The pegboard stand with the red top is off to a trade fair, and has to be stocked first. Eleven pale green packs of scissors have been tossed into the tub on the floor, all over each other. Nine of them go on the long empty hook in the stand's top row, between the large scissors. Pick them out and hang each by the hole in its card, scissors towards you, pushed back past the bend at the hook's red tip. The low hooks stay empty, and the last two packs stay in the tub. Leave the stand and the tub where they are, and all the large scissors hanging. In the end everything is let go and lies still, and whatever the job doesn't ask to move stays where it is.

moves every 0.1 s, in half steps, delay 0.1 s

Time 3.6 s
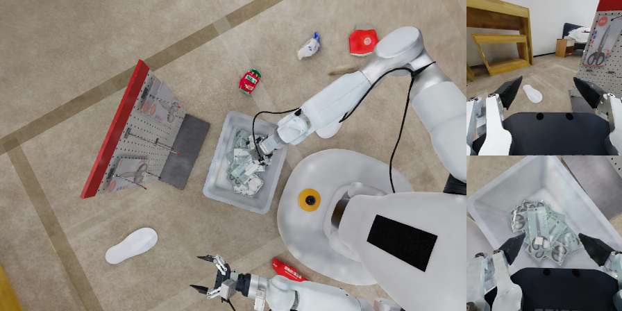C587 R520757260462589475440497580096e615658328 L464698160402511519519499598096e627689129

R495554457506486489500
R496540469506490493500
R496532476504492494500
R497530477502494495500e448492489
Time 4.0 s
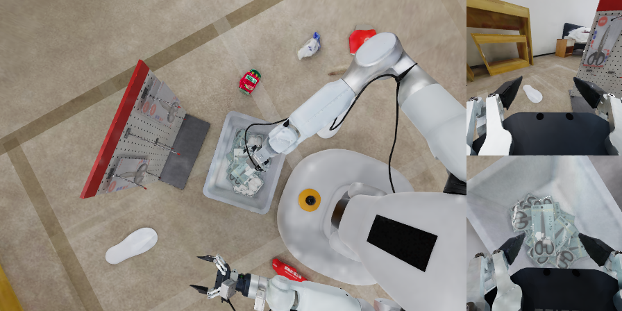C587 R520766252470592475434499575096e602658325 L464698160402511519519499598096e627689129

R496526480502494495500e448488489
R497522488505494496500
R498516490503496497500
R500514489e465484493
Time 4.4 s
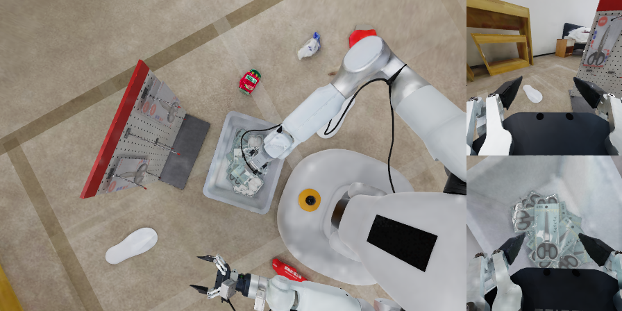C587 R519769249473593476432499573096e595657323 L464698160402511519519499598096e627689129

R499514492501496497500e459476495
R496512495504494498500
R497512493
R501510491501498497500e467482492
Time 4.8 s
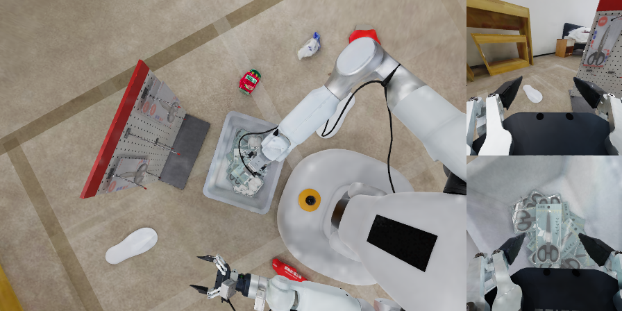C587 R519772247475594476430500572096e590654322 L464698160402511519519499598096e627689129

R503508497e470480495
R495502504
R497502503
hold
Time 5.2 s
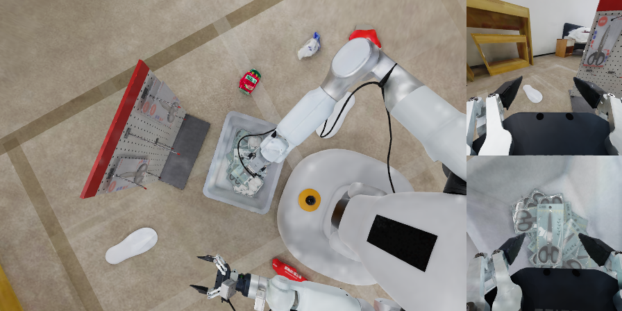C587 R519773247476594476430500571096e586653321 L464698160402511519519499598096e627689129

hold
hold
R498518501504500500460
R496536502508502499460
R500558500511502495460
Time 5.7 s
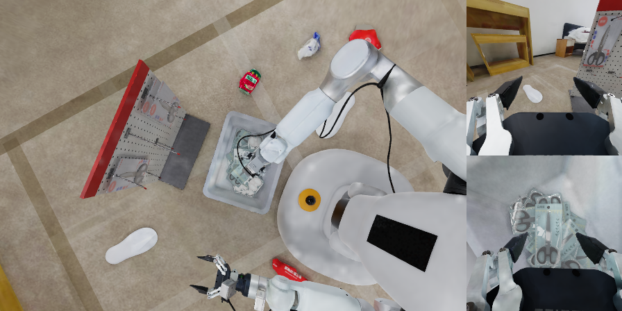C587 R518777247476595480430497572063e583654318 L464698160402511519519499598096e627689129

R503568501511504495466e454514461
R503558501507502497478e454502467
R502544506504498500488
R498526505
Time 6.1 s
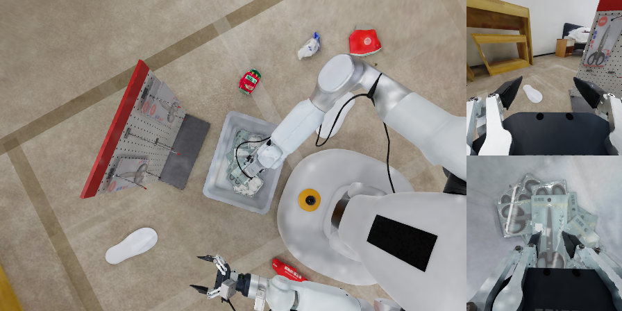C587 R517786247476596484432495573036e578656314 L464698160402511519519499598096e627689129

R505518502e480492489
R504512498e474486489
R500510504
R502512506
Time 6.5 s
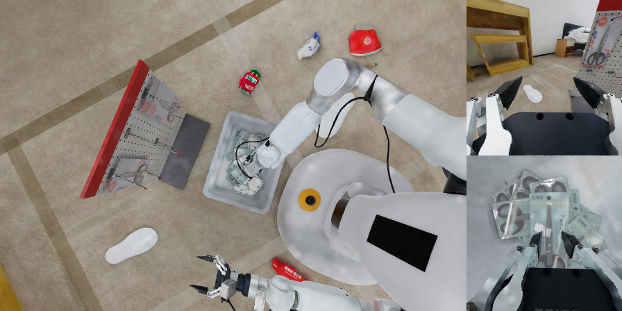C587 R517788247476596483432496573036e575655312 L464698160402511519519499598096e627689129

R505514507
R507514508502500499472e486492493
R510512509503500497472e486492493
R511512515506498498479
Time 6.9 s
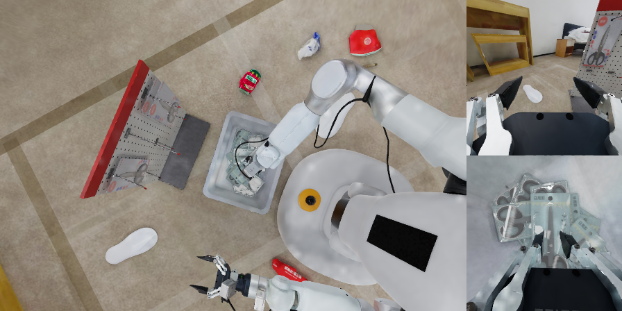C587 R517789245476595482431496573018e573655311 L464698160402511519519499598096e627689129

R509510516504500498490
R509510516504500498490
R509510516504500498490
R509498516
R509486516
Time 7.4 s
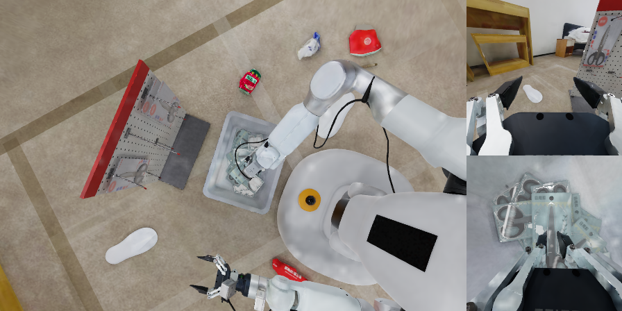C587 R517789246476596483431496573018e573653311 L464698160402511519519499598096e627689129

R508462510
R502442499e488450518
R498436494e483442516
R496440500
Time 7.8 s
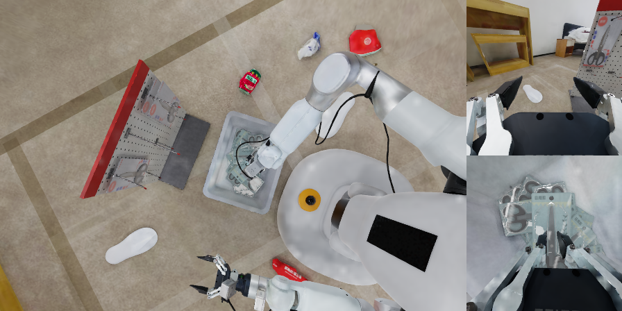C587 R518780247476596484432495573018e572648314 L464698160402511519519499598096e627689129

R502466499
R503488501
hold
hold
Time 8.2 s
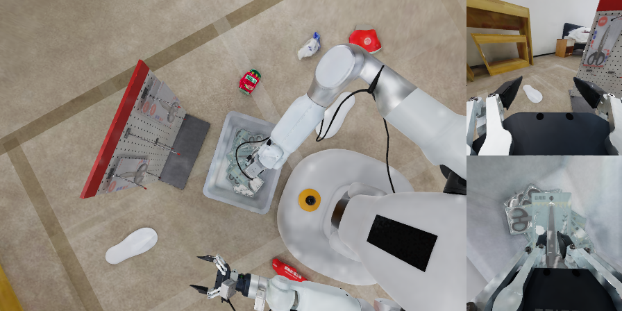C587 R518775247476596483432496573018e574642318 L464698160402511519519499598096e627689129

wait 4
R494470500492504506490
R488440503483510511490
R479420506480514519490
R477414503478518524490e562468550
R477420501481520527490e562482541
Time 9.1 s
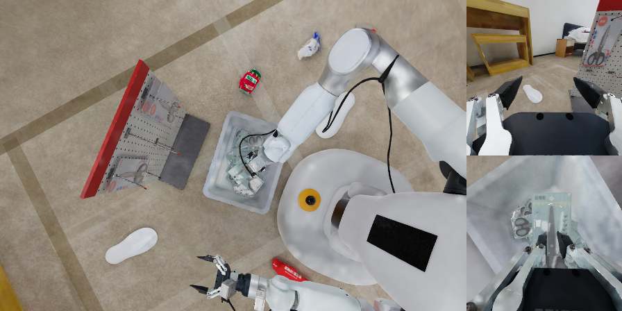C587 R514761247463589474439497579018e581639324 L464698160402511519519499598096e627689129

R477430503484520528490
R479438496484520530490
R481442497485520528490
R482442494485520528490
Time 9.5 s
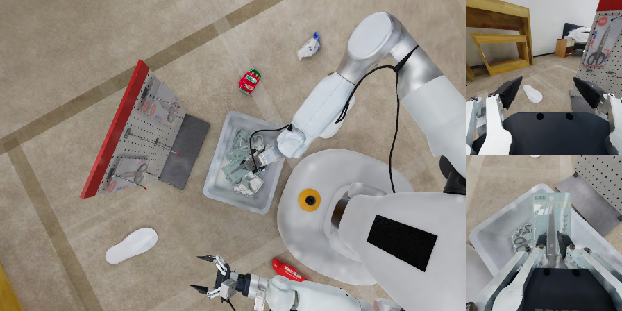C587 R508748248441576473452494588018e591638330 L464698160402511519519499598096e627689129

R477440496486520529490
R481444495486520529490
R479444496489520531490e535536501
R479444496489518531490e529540497
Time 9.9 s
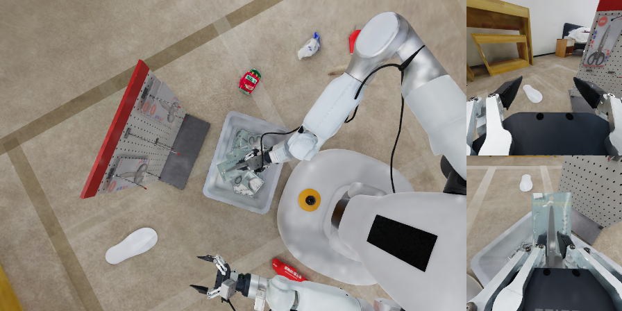C587 R502735248422558478467492594018e598642331 L464698160402511519519499598096e627689129

R478442494489520531490
R477442496491520530490
R478442488491518532490
R477442490491518532490
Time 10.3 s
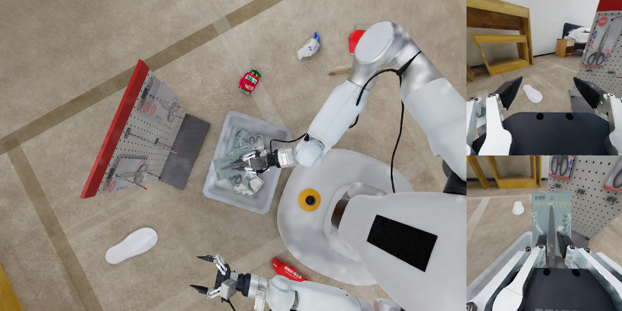C587 R497722249408536488484492598018e600650328 L464698160402511519519499598096e627689129

R477446490493518531490
R475444493496518532490e493556468
R475444491496518532490e493560462
R474446495498520531490
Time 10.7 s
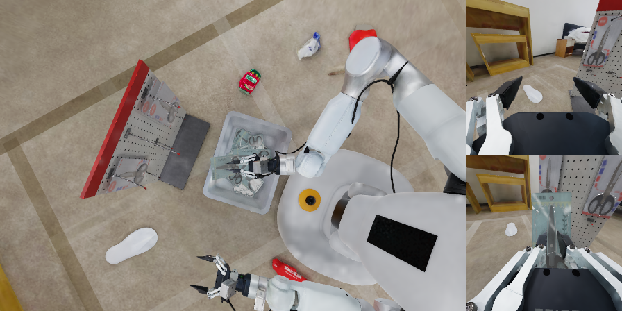C587 R492709249401513500499493600018e598659323 L464698160402511519519499598096e627689129

R474444494498520533490
R472444490500520532490
R473446492502520532490e502570441
R473444492503518533490e513576436
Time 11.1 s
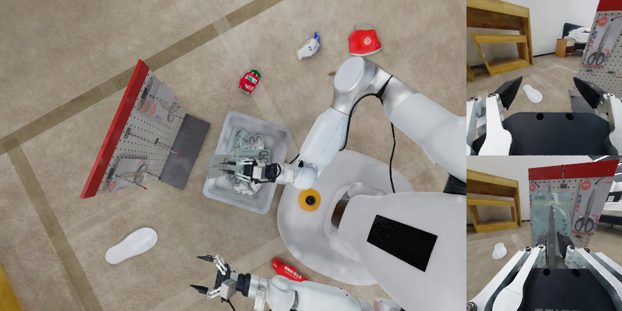C587 R486696248402488514515493599018e594669313 L464698160402511519519499598096e627689129

R475452502500522532490
R470448501500522532490
R464442497500520532490e492556423
R447446507501516523490e501548435
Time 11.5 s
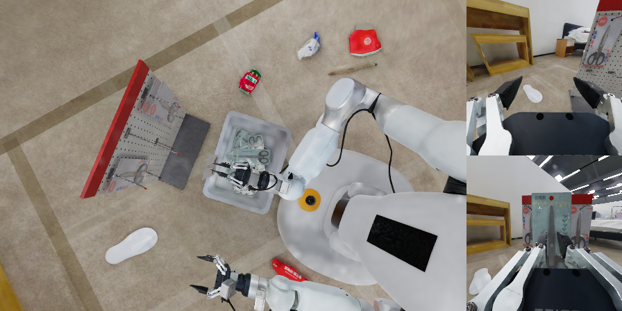C587 R481683248410465527530497595018e593679302 L464698160402511519519499598096e627689129

R432462524499512513490
R448472521501506508490
R470484510e514520477
R484496502e531530474
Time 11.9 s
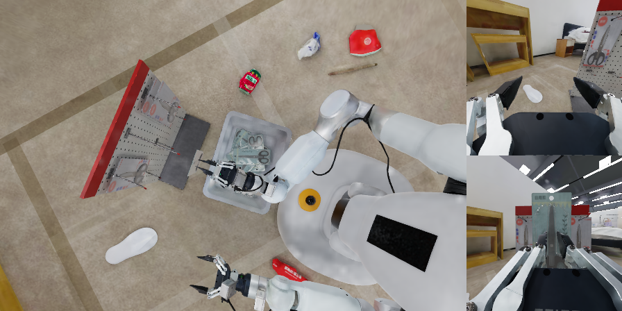C587 R471678251414459531534499594018e592685295 L464698160402511519519499598096e627689129

R489502509
R488498507
R490498502
R496498500e514514486
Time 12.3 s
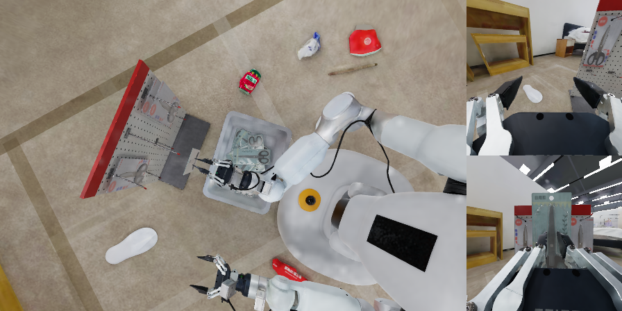C587 R469677253414459532535499594018e595687292 L464698160402511519519499598096e627689129

Re515514485
hold
R500500496
R500498494
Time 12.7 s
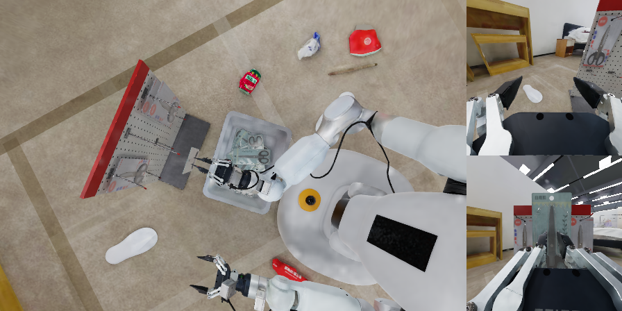C587 R469678253414460532535499594018e596688291 L464698160402511519519499598096e627689129

hold
hold
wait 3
R490506513497504497490
R482510525495506493490
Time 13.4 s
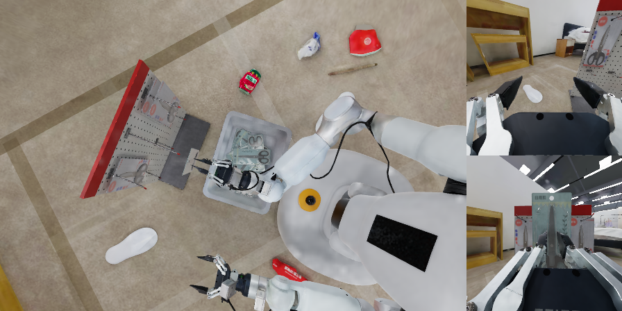C587 R468678254414461533536500593018e596689291 L464698160402511519519499598096e627689129

R485508521498504494490
R485504515e506508489
R482506514e505510485
R488510513499504498492
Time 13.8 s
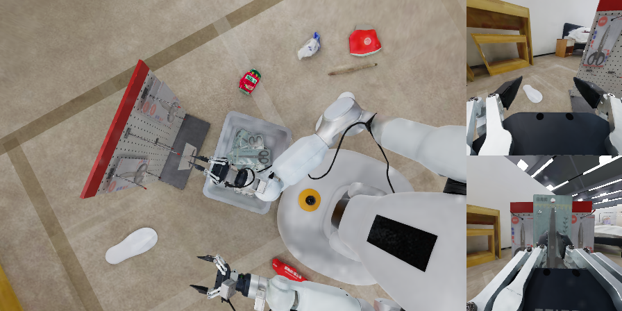C587 R465679256414463534537500593008e596689290 L464698160402511519519499598096e627689129

R489508509
R488508507
R500500500
R500500500
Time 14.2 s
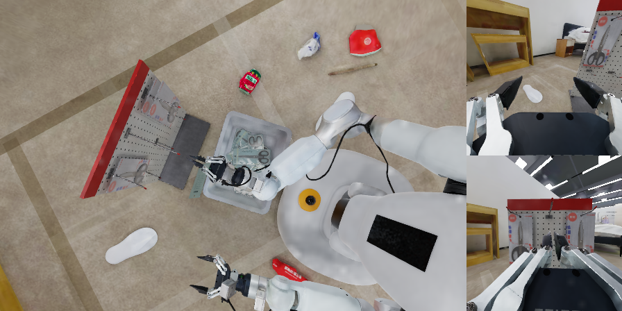C587 R464679257414463535538499592006e596690288 L464698160402511519519499598096e627689129

hold
R499506503
hold
hold
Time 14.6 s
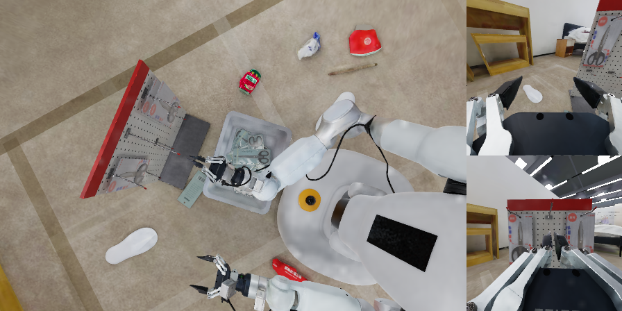C587 R464680257414463535538499592006e596690289 L464698160402511519519499598096e627689129

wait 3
R507512501498498494540
R514524503497496488540
R529544503494496479540
R541558505491494473540
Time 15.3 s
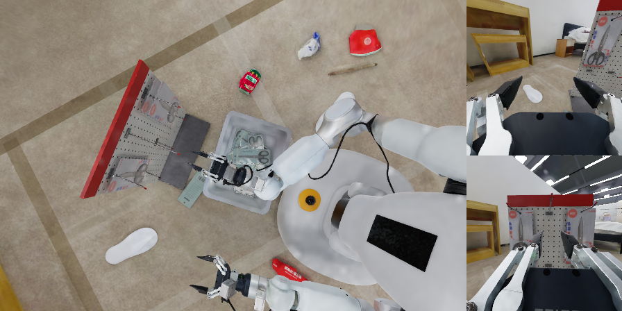C587 R466685257411472535537499593045e599690291 L464698160402511519519499598096e627689129

R529534501495496483540
R530536505495496483539
R534550503492494475524
R533544506494494479512
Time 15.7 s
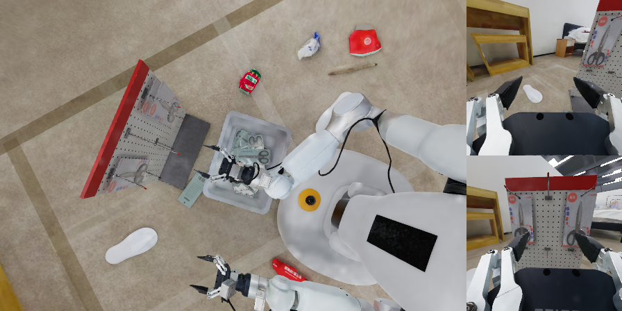C587 R473696258406490532532498595093e608689295 L464698160402511519519499598096e627689129

R535542505494496479500e545500516
R539554506494494474500e550500516
R535544505494496479500
R534542510494496479500
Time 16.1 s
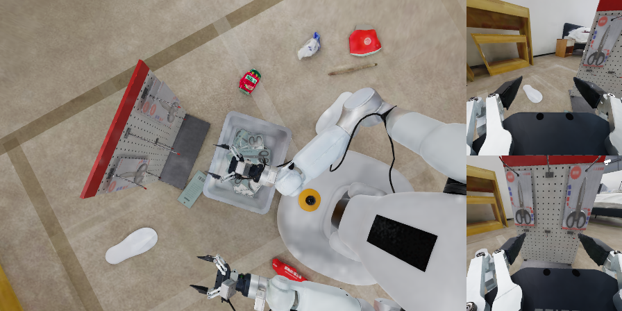C587 R479706258404507528528498596095e615689299 L464698160402511519519499598096e627689129

R537550506492494475500
R531542507495496478500
R533542506495496478500
R537550506494494474500
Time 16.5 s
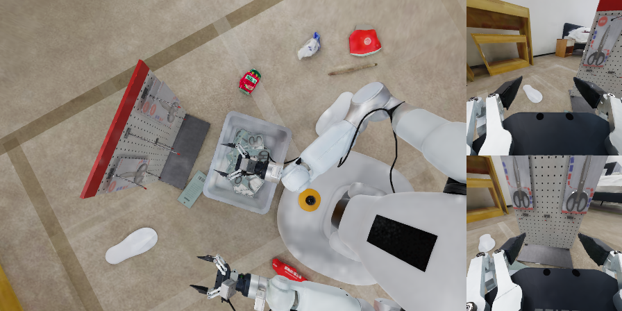C587 R486716259406525524524498597095e620686303 L464698160402511519519499598096e627689129

R533542508496496480500
R532540509496496480500
R536554505493494473500
R532542509495496478500e525494507
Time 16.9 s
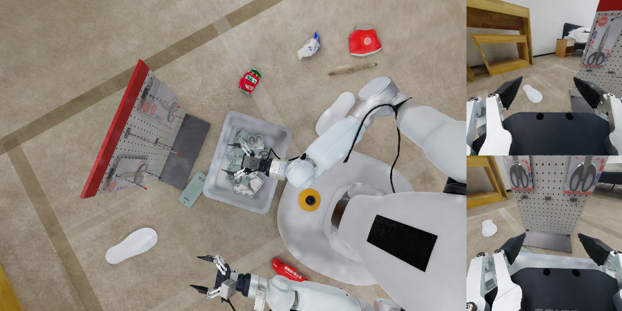C587 R492726259411542520520498598095e624684306 L464698160402511519519499598096e627689129

R532540509496496480500e524496505
R539554506493496473500
R532542509497496477500
R527538508498496479500
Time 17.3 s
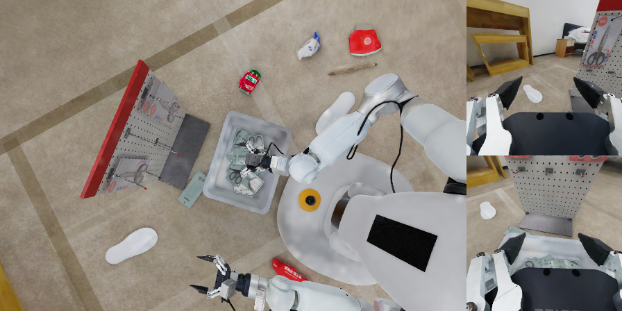C587 R498734260418555516518498598095e627683308 L464698160402511519519499598096e627689129

R535552507496494474500
R527538508496496480500
R527538513498496479500
R536552509498494473500
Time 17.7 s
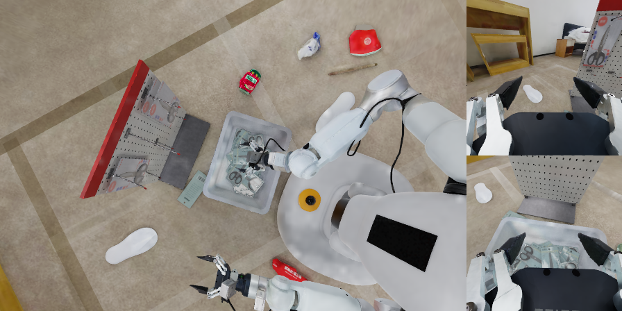C587 R505744260428569510513499599095e628682310 L464698160402511519519499598096e627689129

R527540513500496478500
R526542511498496479500
R532552511498494475500
R527542513500496478500e476480521
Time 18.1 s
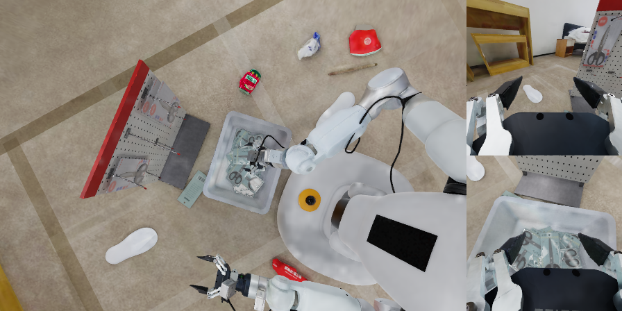C587 R513756260443582506509499600095e626680312 L464698160402511519519499598096e627689129

R522538512499498481500e468476526
R524540512501496480500
R527542513501496480500
R516526508499496487500e473480518
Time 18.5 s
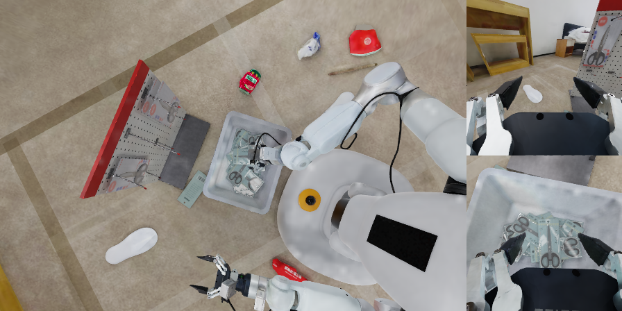C587 R518763262454588504507499600095e622677314 L464698160402511519519499598096e627689129

R512520504500496489500e466474523
R511518511502496488500
R511518511501498491500
R507514506500500494500
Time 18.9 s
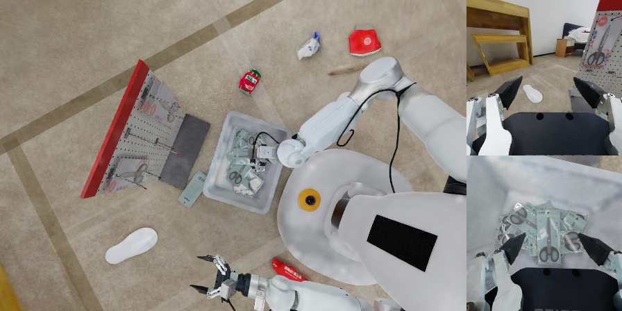C587 R520767262461592502505500600095e616673317 L464698160402511519519499598096e627689129

R509514501500498494500e468474517
R507512501500498494500e462468522
R505510511502498495500
R506512510501498493500
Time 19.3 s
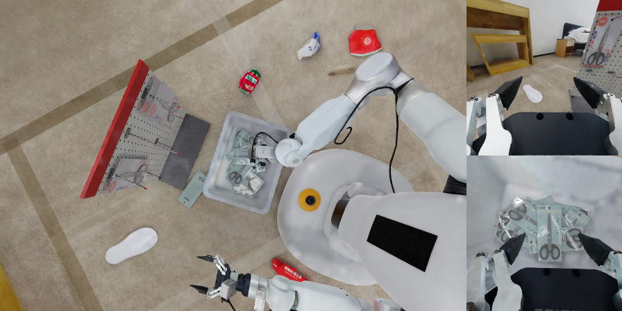C587 R522770262465594501504500600095e612670319 L464698160402511519519499598096e627689129

R506508504e479480511
Re480482510
R497498503
R500500504
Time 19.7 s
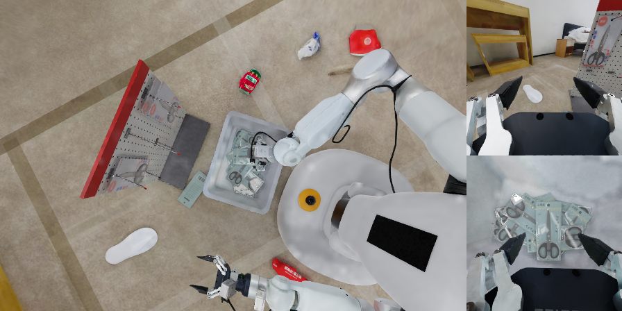C587 R522771262466594501503500600095e610669320 L464698160402511519519499598096e627689129

hold
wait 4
R497522499500500500460
R492544497501500497460
R493566494500500496460
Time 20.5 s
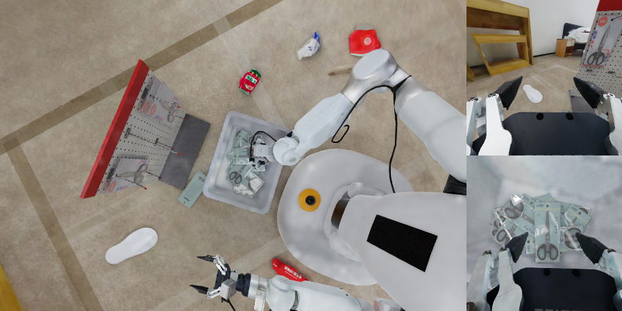C587 R521774263467594502503500600068e608670319 L464698160402511519519499598096e627689129

R494574492500498496467e462514477
R500556496501500497479e464504487
R499542498502500499488
R497538497
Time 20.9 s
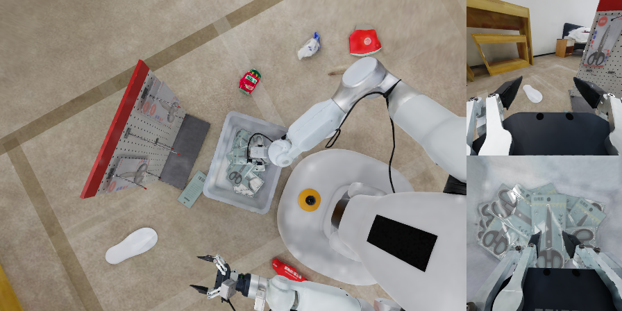C587 R521785262468595501503500600036e603672316 L464698160402511519519499598096e627689129

R501532497
R505520496
R502512495e485494500
R505514496e483492501
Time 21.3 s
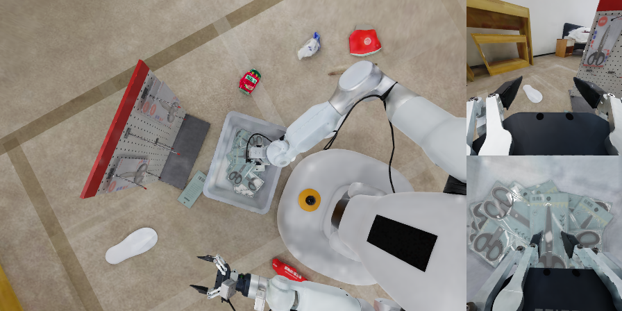C587 R519789262467594501504500600035e601672314 L464698160402511519519499598096e627689129

R510512498501498497473
R513510499500498496473
R514510503501500497480
R511510506501500497490
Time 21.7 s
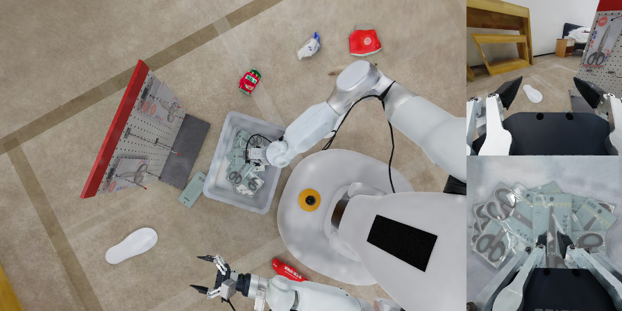C587 R519789261467594501503500600018e600672314 L464698160402511519519499598096e627689129

R513510505501500497490
R513510505501500497490
R512496504
R512484504
R507460501
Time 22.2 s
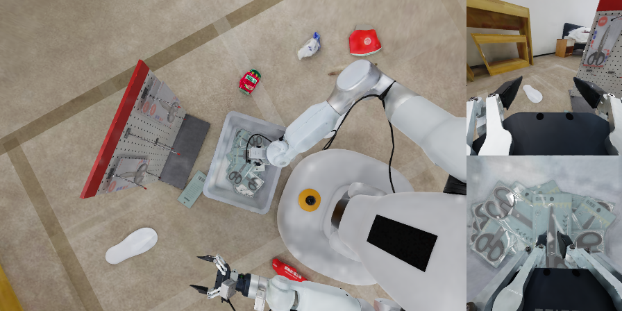C587 R521788262469595502503499600018e601670316 L464698160402511519519499598096e627689129

R497440499
R492434497
R494438496e494468522
R497464497e491476515
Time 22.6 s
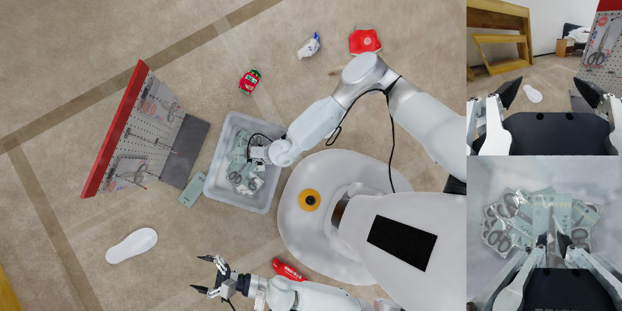C587 R521778262469595501503500600018e601667319 L464698160402511519519499598096e627689129

R496484500
hold
hold
hold
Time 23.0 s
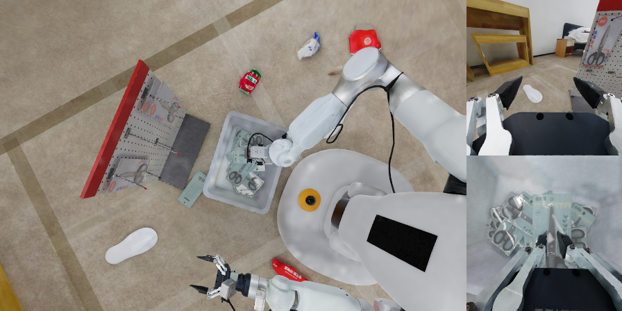C587 R520776262468595501503500600018e602664321 L464698160402511519519499598096e627689129

hold
R494468500502500510490
R487438501501502519490
R480414498500504530490
R471404497500506537490
R474414489503506538490
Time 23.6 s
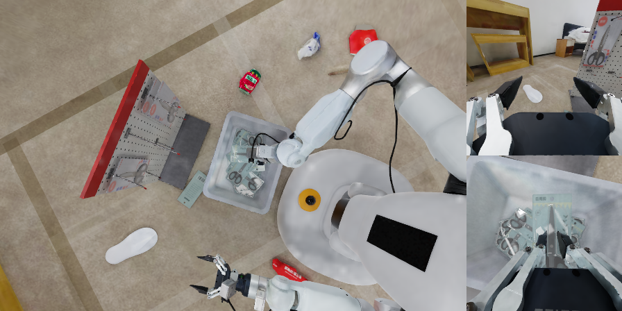C587 R515760263450586504506499600018e606662324 L464698160402511519519499598096e627689129

R472422484504506537490
R473430481504504535490
R471432482502504536490e522520491
R470434484504506535490e521526487
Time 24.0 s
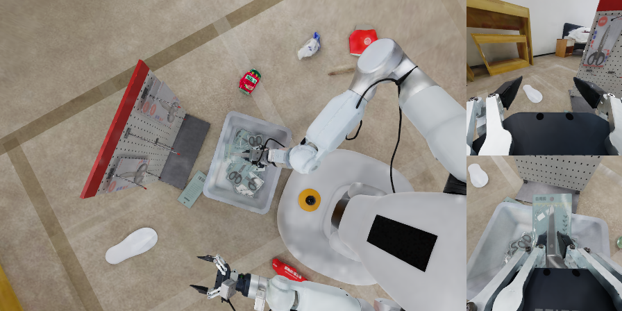C587 R507742261426566511512497599018e610664324 L464698160402511519519499598096e627689129

R472434484504508535490
R468430479504506537490
R468432479504504537490
R468434481504504535490
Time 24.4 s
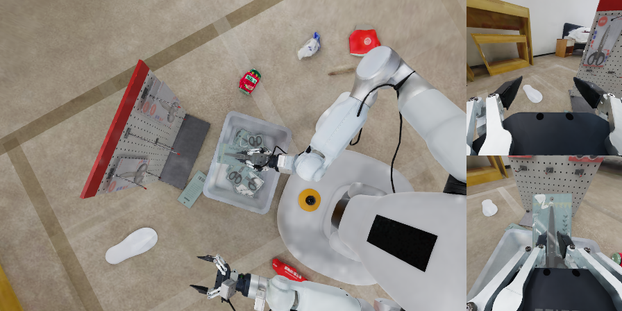C587 R501729259413546516517497599018e611668321 L464698160402511519519499598096e627689129

R468436485505506534490
R465434484506506536490e497538467
R466436481506506536490e497542462
R467438488506508536490
